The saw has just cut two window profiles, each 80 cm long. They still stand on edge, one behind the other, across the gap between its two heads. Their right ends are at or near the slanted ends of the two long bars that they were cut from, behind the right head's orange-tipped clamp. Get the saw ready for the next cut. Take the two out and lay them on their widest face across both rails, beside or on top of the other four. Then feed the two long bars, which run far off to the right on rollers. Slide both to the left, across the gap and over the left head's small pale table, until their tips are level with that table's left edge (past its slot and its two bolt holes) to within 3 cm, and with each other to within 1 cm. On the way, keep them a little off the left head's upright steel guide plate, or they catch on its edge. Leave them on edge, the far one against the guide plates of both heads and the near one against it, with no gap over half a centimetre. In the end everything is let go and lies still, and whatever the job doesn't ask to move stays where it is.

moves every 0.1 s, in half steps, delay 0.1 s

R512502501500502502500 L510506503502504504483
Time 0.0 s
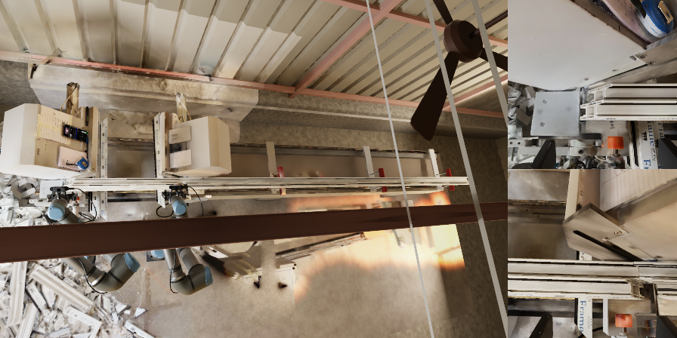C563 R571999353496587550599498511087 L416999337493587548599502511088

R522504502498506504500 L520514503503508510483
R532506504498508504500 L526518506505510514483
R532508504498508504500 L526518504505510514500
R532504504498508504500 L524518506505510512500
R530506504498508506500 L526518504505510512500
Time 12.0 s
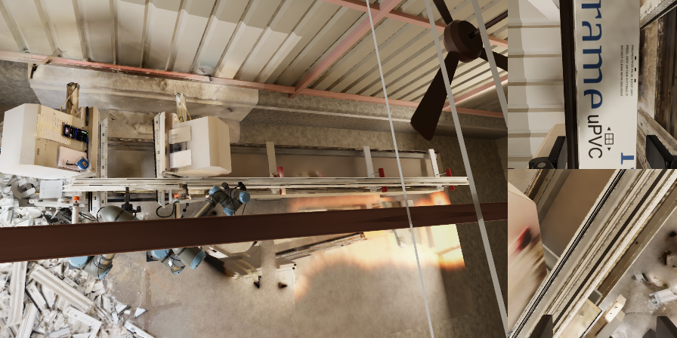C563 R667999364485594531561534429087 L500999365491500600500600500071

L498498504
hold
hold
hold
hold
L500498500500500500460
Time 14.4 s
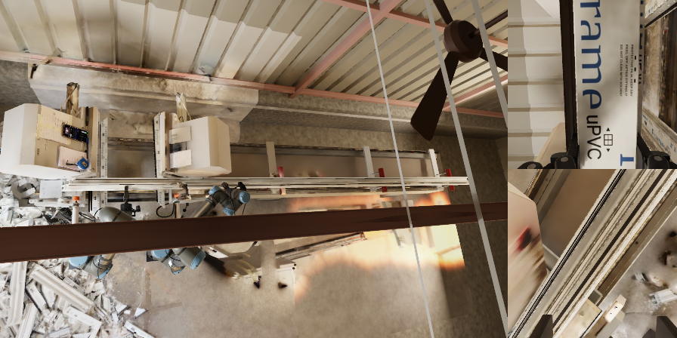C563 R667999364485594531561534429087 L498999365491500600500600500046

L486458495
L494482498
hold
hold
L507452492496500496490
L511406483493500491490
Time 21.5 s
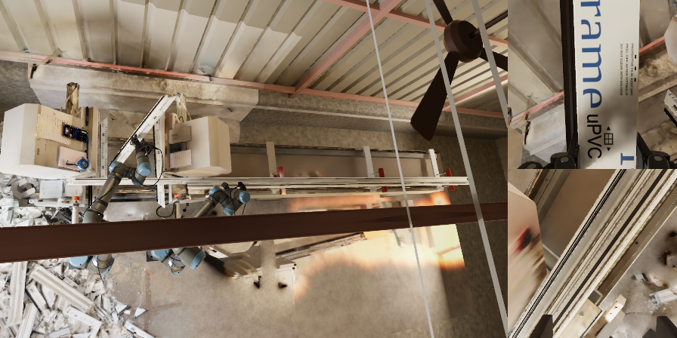C563 R667999364485594531561534429087 L509999441483550585589544491046

L489530509494494496490
L489530509494494496490
L493520508496496496490
L494520506494498498490
L496524506494498498490
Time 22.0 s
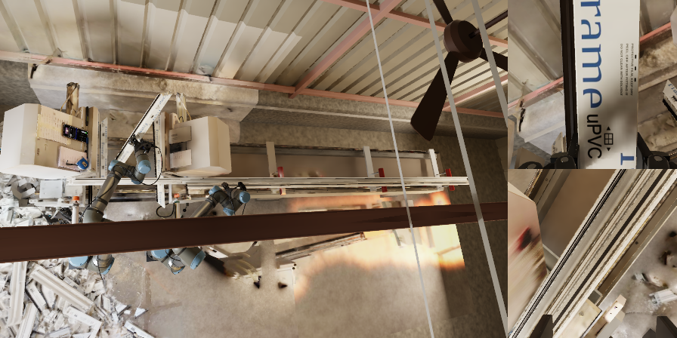C563 R667999364485594531561534429087 L508999443482554582591541492046

L493532508492496495490
L493532508492496495490
L494532506492494495490
L494532506492496495490
L494532506494494496490
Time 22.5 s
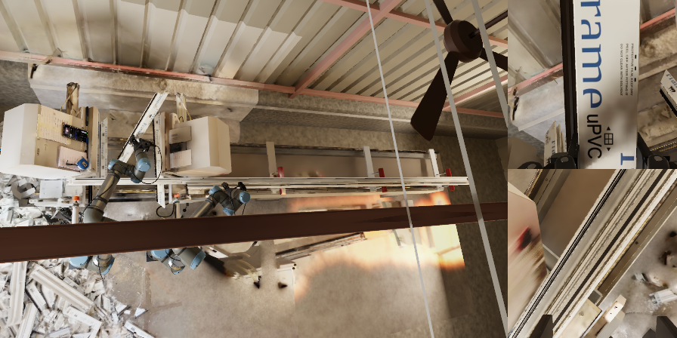C563 R667999364485594531561534429087 L507999444481559578592538493046

L491532507494496496490
L494522506496496498490
L496522504494498498490
L498524504492496497490
L498532504490496495490
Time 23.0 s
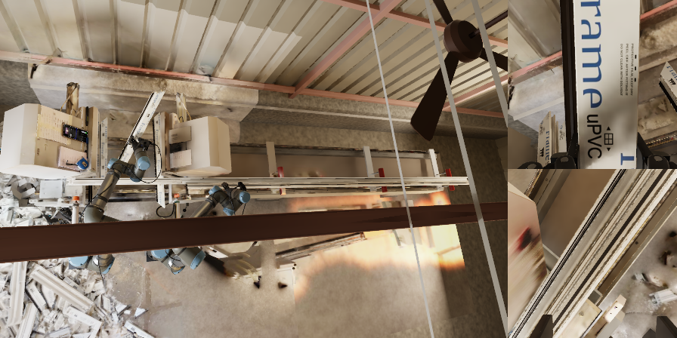C563 R667999364485594531561534429087 L506999445481564575593535494046

L498532504492496495490
L498534504492496495490
L498534504492496495490
L498534504490496495490
L498532504492496495490
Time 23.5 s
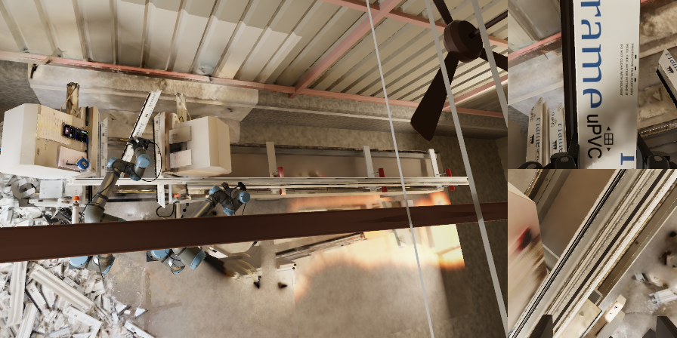C563 R667999364485594531561534429087 L505999445481569570595532495046

L498522504494498498490
L498522502494498498490
L500524500492498497490
L502534500490496497490
L502534500490496497490
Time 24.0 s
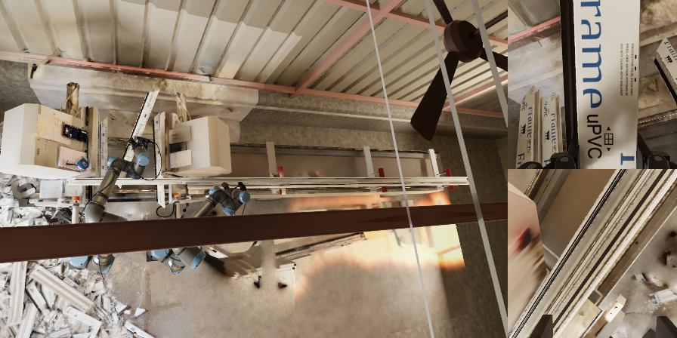C563 R667999364485594531561534429087 L506999445481574565596529495046

L502532502490496495490
L502532500490496495490
L502532502490496495490
L502534500490496497490
L502522502494498498490
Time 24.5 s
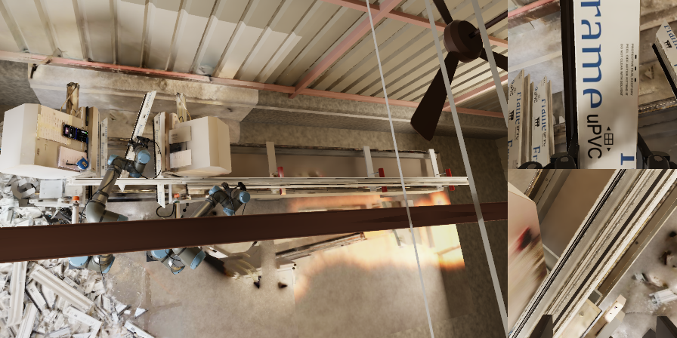C563 R667999364485594531561534429087 L506999445482579558597526496046

L502522500494498498490
L504524498492498495490
L506532496490496495490
L506532496490496495490
L506532498490496497490
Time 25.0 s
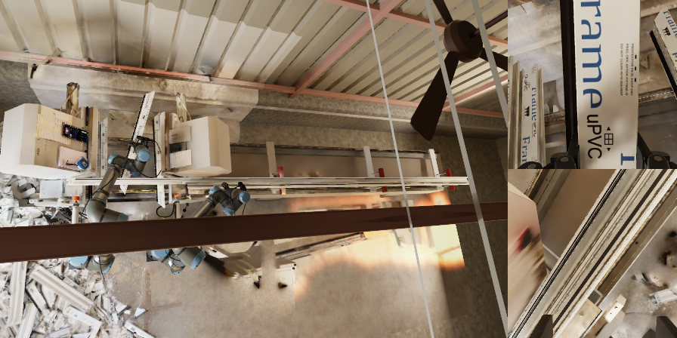C563 R667999364485594531561534429087 L507999444483583553597523496046

L508532499490498495490
L506532498490496495490
L506530496490496495490
L506530496490496497490
L510530495490498495490
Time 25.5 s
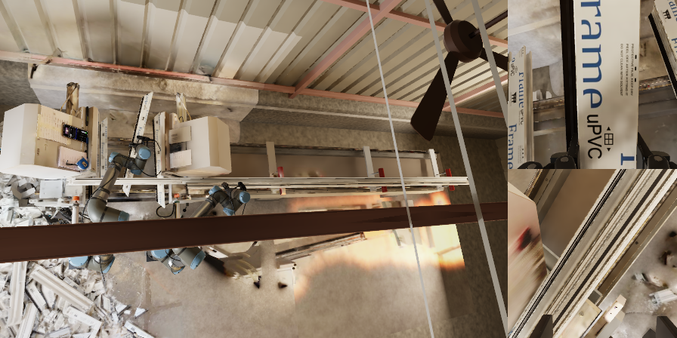C563 R667999364485594531561534429087 L509999443484588545598519497046

L511530493490498495490
L513530493488496495490
L510530495488496495490
L512530495490496495490
L511530493490498495490
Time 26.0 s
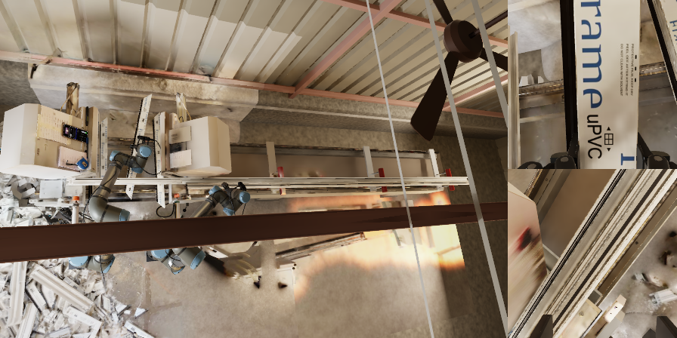C563 R667999364485594531561534429087 L512999442486592537599515498046

L508528495492498495490
L513526493490498495490
L513526491490496495490
L515528489490496495490
L517528489490496493490
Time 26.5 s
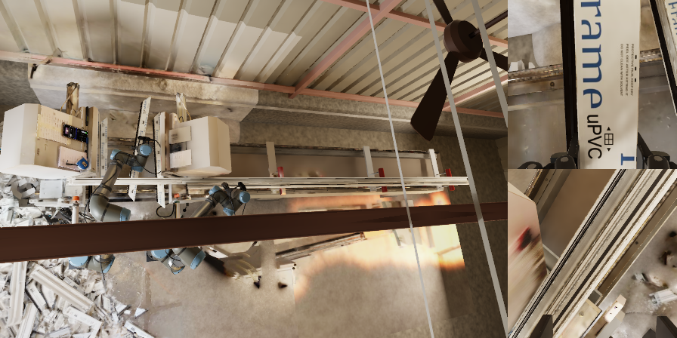C563 R667999364485594531561534429087 L514999440489595530599512500046

L517528489490496493490
L517526489490496493490
L515526489492498495490
L517526489492498495490
L517526487490498495490
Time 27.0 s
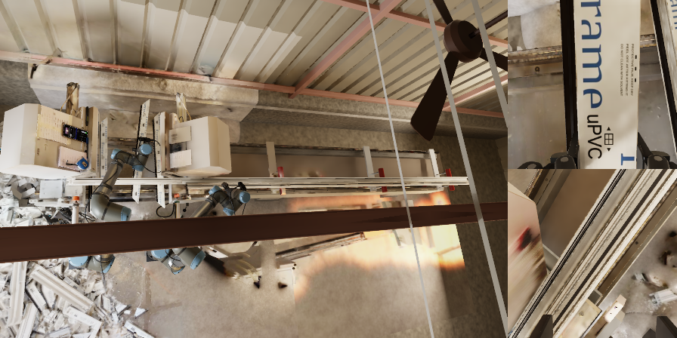C563 R667999364485594531561534429087 L518999437492597523600507501046

L519526487490496493490
L519526487492496493490
L519526487492496493490
L519526485492496495490
L519528485490496495490
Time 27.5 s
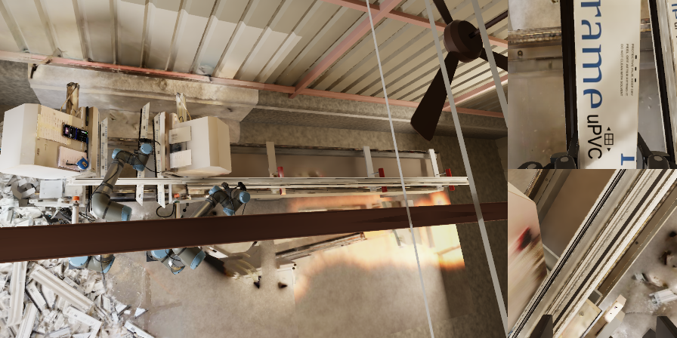C563 R667999364485594531561534429087 L522999434496599517600503504046

L519526487492496495490
L519526487492498493490
L513516491494498496490
L513520489494498496490
L513522489494498496490
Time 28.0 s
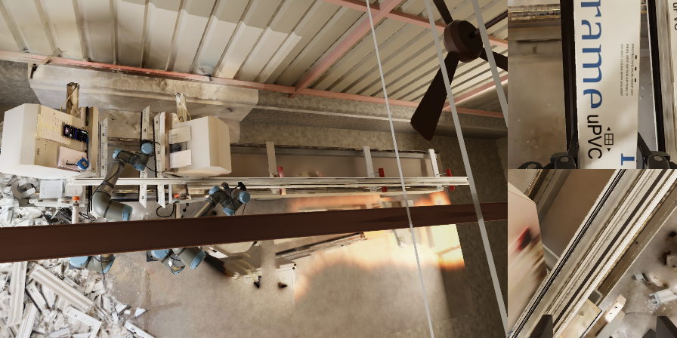C563 R667999364485594531561534429087 L525999432500599511600500507046

L517528487494498496490
L517528487494498496490
L517528487494496496490
L517528487494496496490
L519530487492496495490
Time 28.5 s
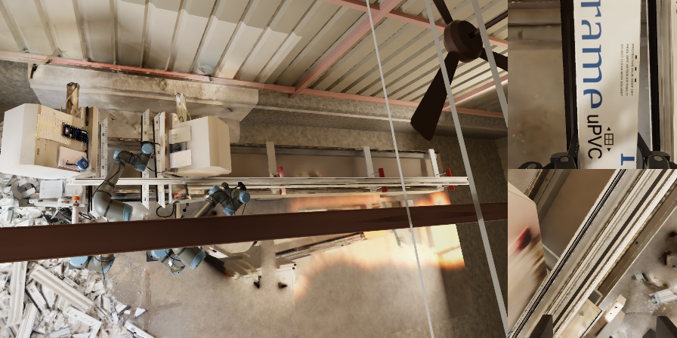C563 R667999364485594531561534429087 L529999429503600507600496509046

L517528487492498495490
L513520491494498496490
L509518493
L508522495
L508524495498500498490
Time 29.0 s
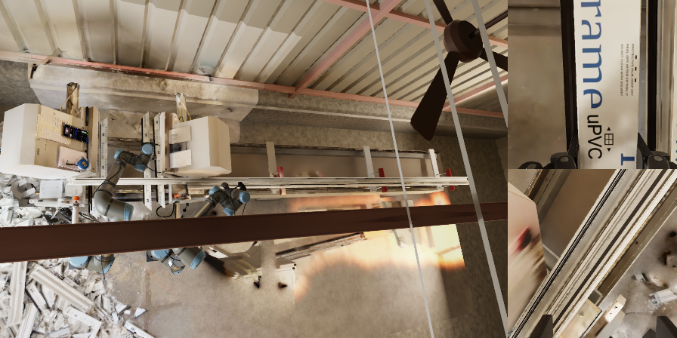C563 R667999364485594531561534429087 L531999427505600504599494511046

L508522497
L506520494
L504518496498498498490
L504518496
L504516496
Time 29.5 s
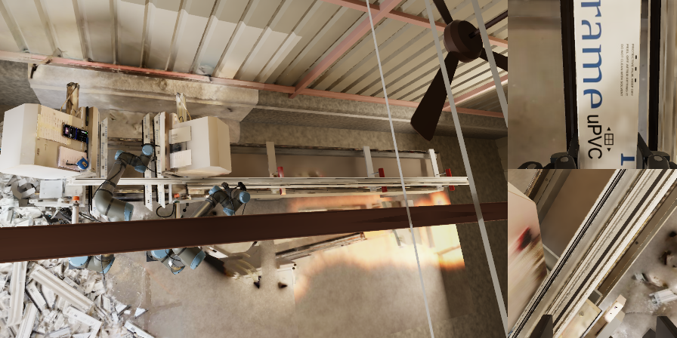C563 R667999364485594531561534429087 L533999426507600502599493512046

L502514498
L502512498
L504512498
L504510498
L504510496498500498490
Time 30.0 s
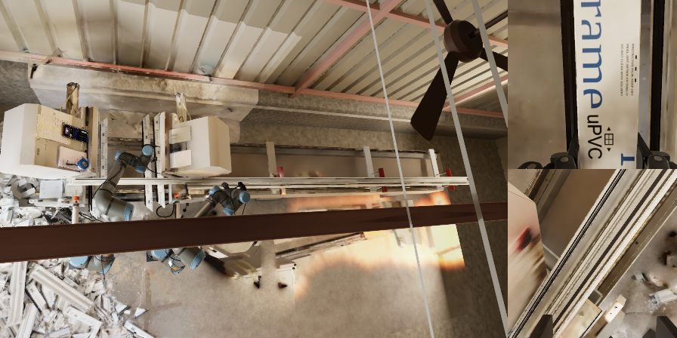C563 R667999364485594531561534429087 L533999426507600503599493512046

L502510498
L502510498
L500508500
L500508498
L502508498
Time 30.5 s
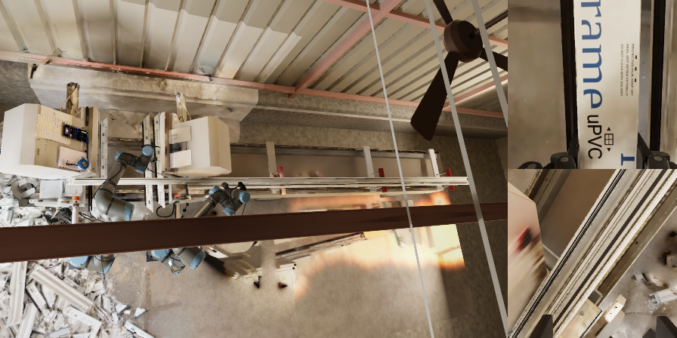C563 R667999364485594531561534429087 L534999425508600502599492512046

L502508498
L502506500498498500490
L502506500
L502506498
L502506498
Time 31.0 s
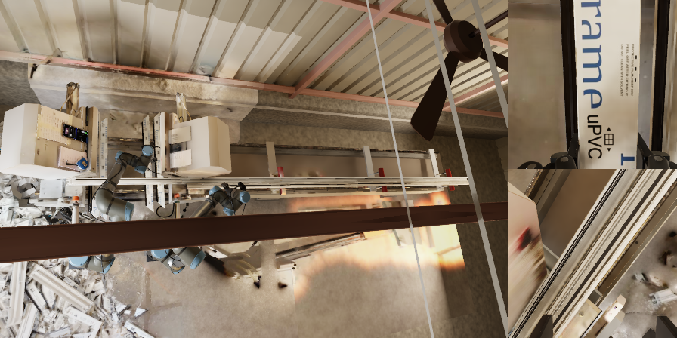C563 R667999364485594531561534429087 L534999425508600501599492513046

L502506498
L504506498
L502506498
L502504498
hold
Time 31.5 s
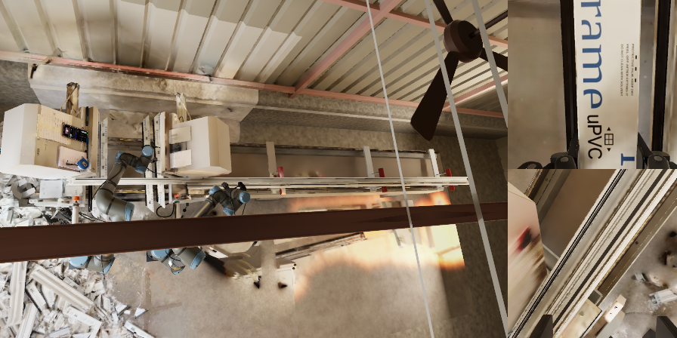C563 R667999364485594531561534429087 L534999425508600501599492513046

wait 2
L502502500500500500522
L502502500500500500522
L500502500500500500522
L500500500500500500516
hold
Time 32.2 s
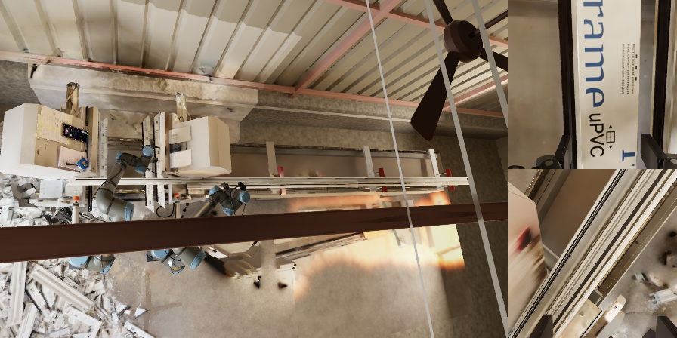C563 R667999364485594531561534429087 L534999425508600501599492513065

hold
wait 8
L486456493502504502500
L473410486506506506500
L454382472509512513500
L447388464513514517500
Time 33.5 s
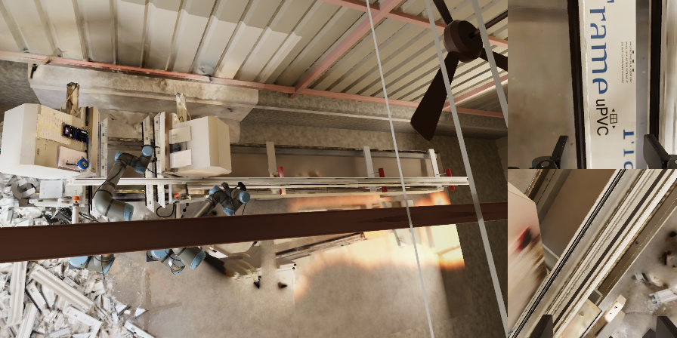C563 R667999364485594531561534429087 L531999423506600503599494510067

L439396453514518521500
L440396449518520523500
L440400445520522524500
L442400443520522526500
L448400440520522526500
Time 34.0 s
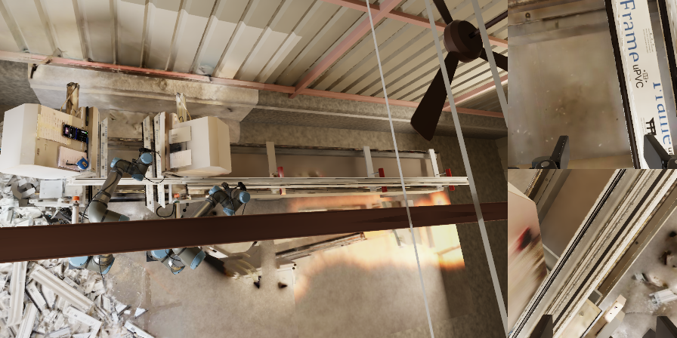C563 R667999364485594531561534429087 L516999411488598518599513494067

L453398438520522528500
L459396435522522526500
L463396433522522528500
L471402432522524528500
L475408432522524530500
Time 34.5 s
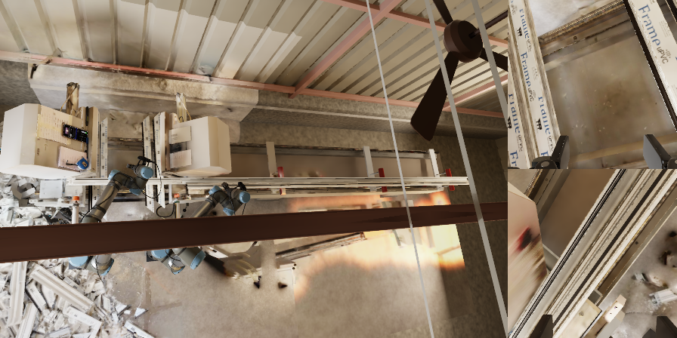C563 R667999364485594531561534429087 L507999396473589537591536481067

L483422433522524530500
L489434431522524530500
L496458446516520523500
L497476460513516517500
L498488470511512513500
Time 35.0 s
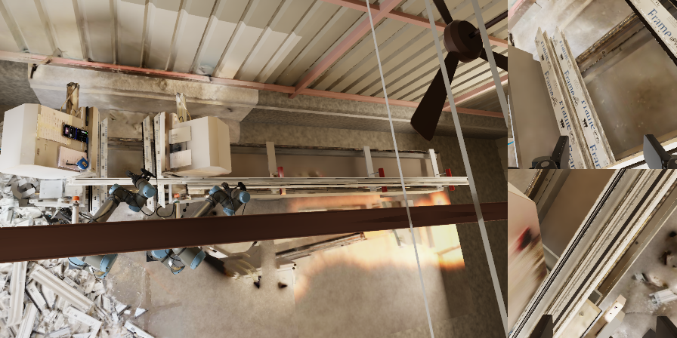C563 R667999364485594531561534429087 L504999384464576554579556474067

L498490468511514513500
L500492478507510509500
L502498478507510511500
L502502476509510513500
L502504468511514515500
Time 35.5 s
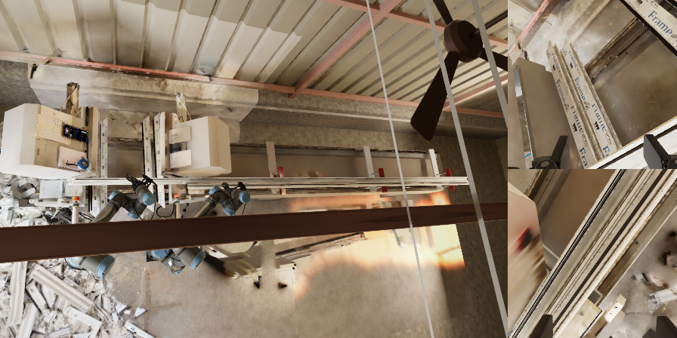C563 R667999364485594531561534429087 L504999377462568563570565471067

L500502474509512513500
L502506474511514513500
L502512474511516515500
L504516470513518515500
L504512478509512513500
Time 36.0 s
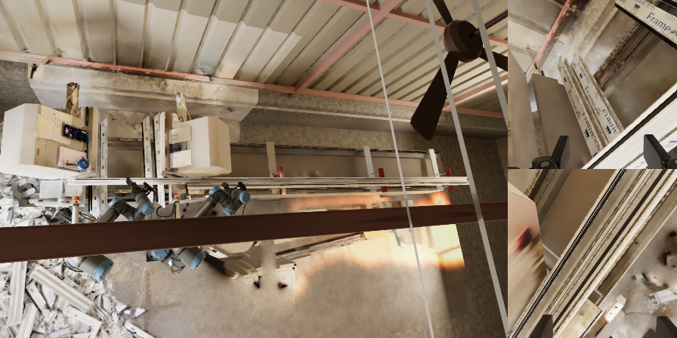C563 R667999364485594531561534429087 L504999372463559572560574470067

L503516480511512513500
L503520482511512515500
L502526478513516517500
L503518484509512511500
L501520486509512513500
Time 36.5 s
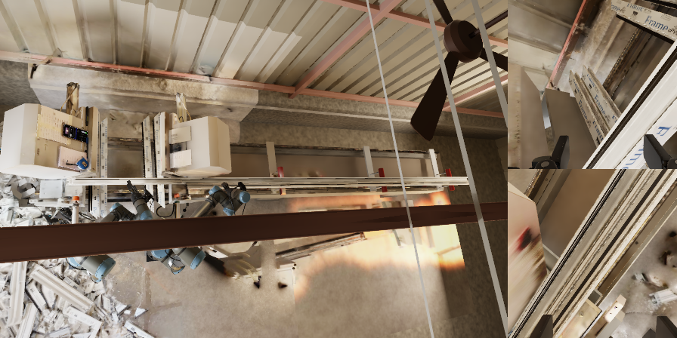C563 R667999364485594531561534429087 L505999367466547581547583472067

L503524488513514515500
L501532486515516519500
L503532488515518517500
L503532492515516519500
L502532494515516519500
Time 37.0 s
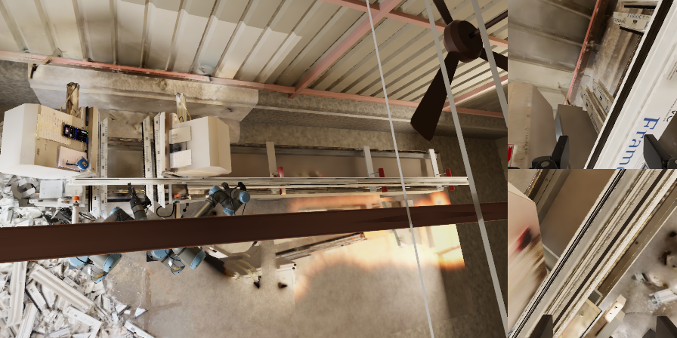C563 R667999364485594531561534429087 L505999365470535589535590476067

L500530496515514517500
L500528498515514515500
L500528500513514515500
L500524502511510513500
L498520502509510513500
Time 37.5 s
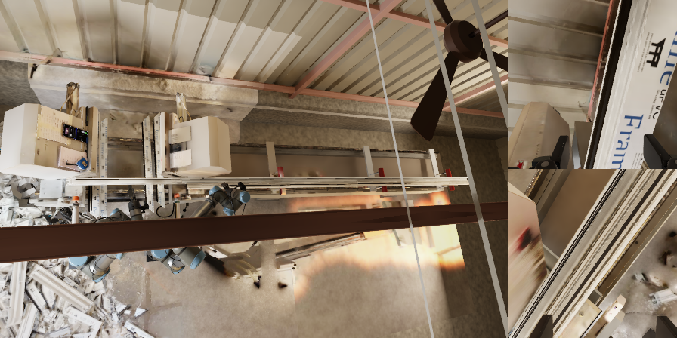C563 R667999364485594531561534429087 L506999365477521595521597484067

L500518504509508511500
L500518502509508511500
L500516502507506509500
L500514502507506509500
L500512504506506506500
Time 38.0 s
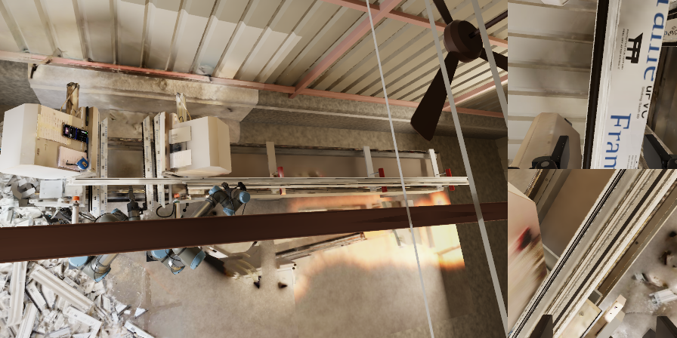C563 R667999364485594531561534429087 L506999365482512598512599490067

L500512502506506504500
L498510502504504504500
L498510502504504506500
L500510502504504506500
L500508502504504504500
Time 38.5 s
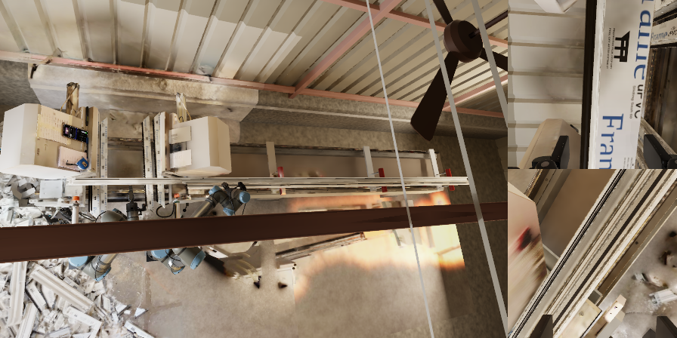C563 R667999364485594531561534429087 L506999366486507599507600493067

L500508502504502504500
L500506502504502504500
L500508502
L500506500504504502500
L500506502
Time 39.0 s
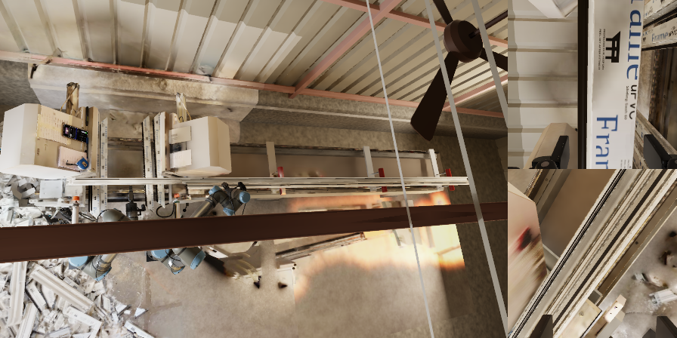C563 R667999364485594531561534429087 L506999366487504599504600496067

L500506502504504504500
L498508502
L498506500504502504500
L500506500
L500506502504502504500
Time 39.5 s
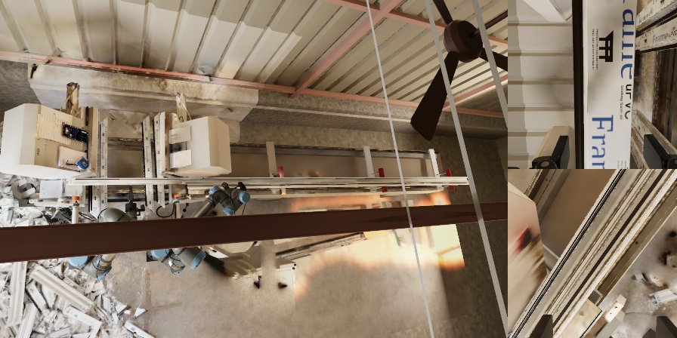C563 R667999364485594531561534429087 L506999366489501599501600499067

L500506502
L500506502502504502500
hold
hold
hold
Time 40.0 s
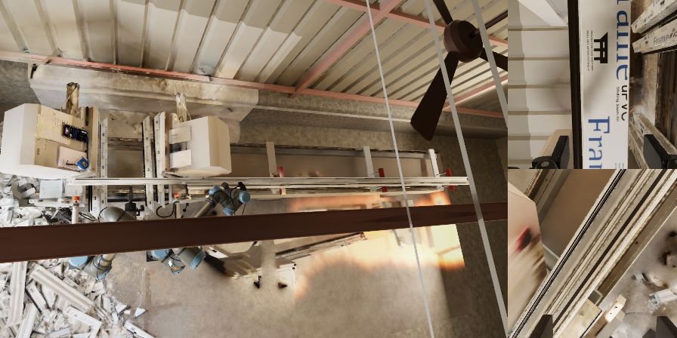C563 R667999364485594531561534429087 L506999367491500600500600500067

hold
L498500506
L497500514
L498500520
L499500518
L499500516
L499500514
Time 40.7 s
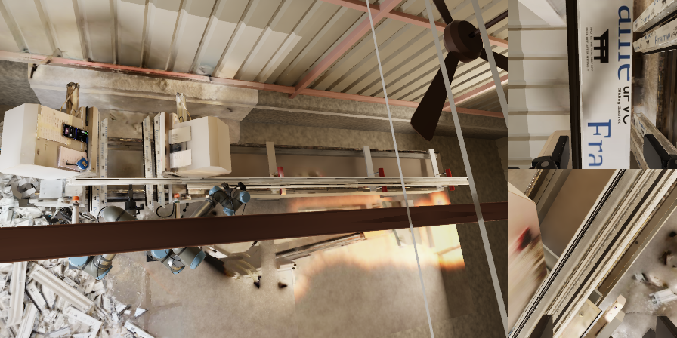C563 R667999364485594531561534429087 L505999370491500600500600500067

L501500514
L499500512
L499500512
L499500510
L501500510
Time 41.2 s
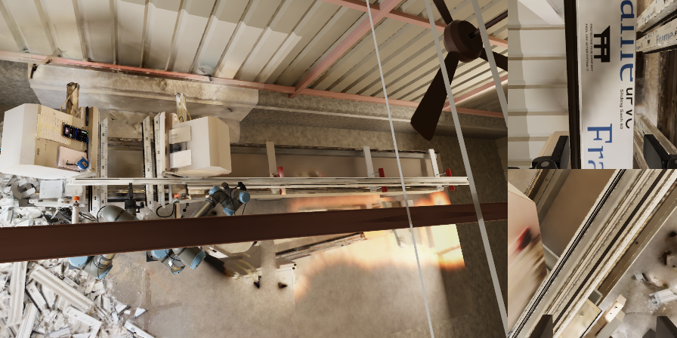C563 R667999364485594531561534429087 L505999373491500600500600500067

L499500508
L499500508
L499500508
L501500508
L500500506
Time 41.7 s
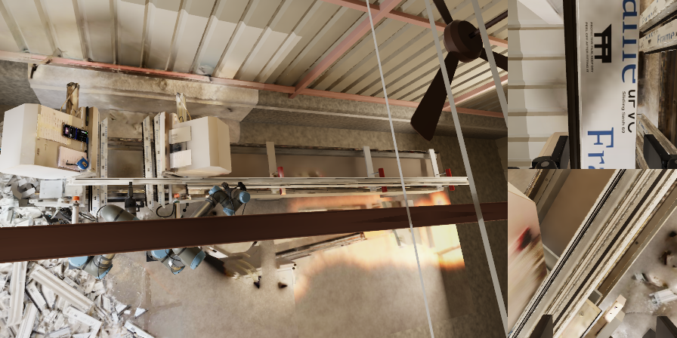C563 R667999364485594531561534429087 L505999374491500600500600500067

L500500506
L500500506
L502500506
L500500506
L499500508
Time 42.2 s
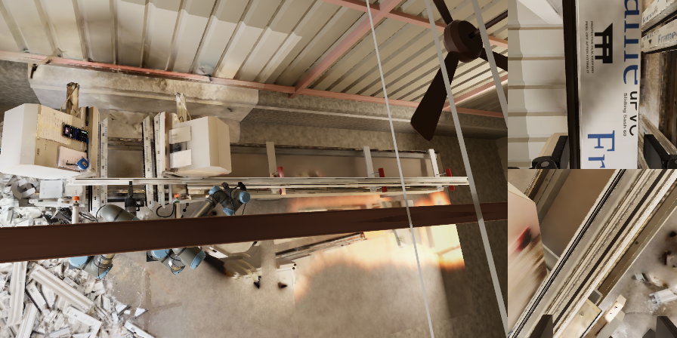C563 R667999364485594531561534429087 L505999375491500600500600500067

L499500508
L502500506
L500502504
hold
hold
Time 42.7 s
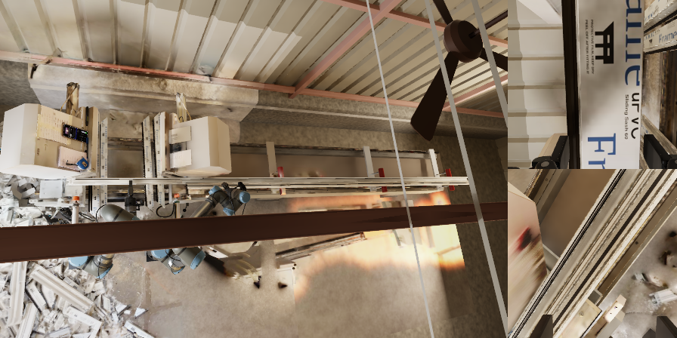C563 R667999364485594531561534429087 L505999376491500600500600500067

hold
hold
L500500500500500500460
L500500500500500500460
L500500500500500500460
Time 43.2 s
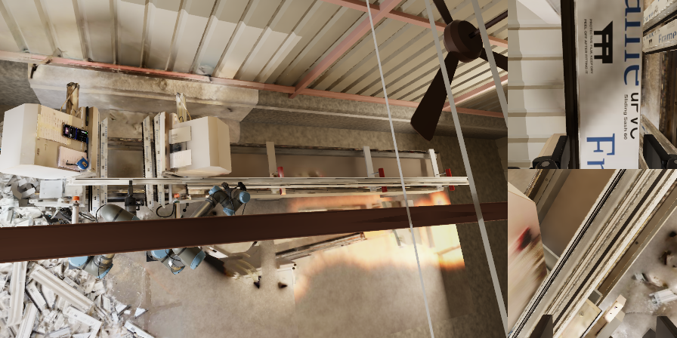C563 R667999364485594531561534429087 L505999376491500600500600500052

L500500500500500500460
L500498500500500500460
L500498500500500500460
L500500500500500500460
hold
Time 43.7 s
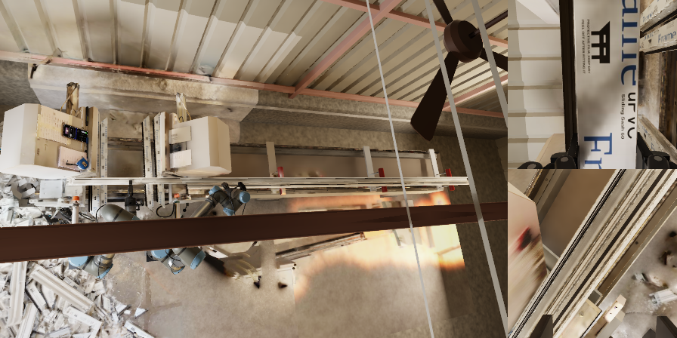C563 R667999364485594531561534429087 L505999376491500600500600500046

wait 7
L481484489
L460468477
L444454470
L446454470
L446454470
L444456470
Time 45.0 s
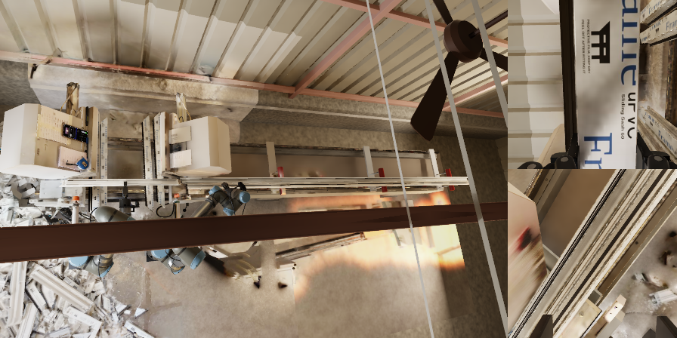C563 R667999364485594531561534429087 L494999370491501600500600499046

L465472481
L484488493
hold
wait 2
L500490496
L499478490496500498490
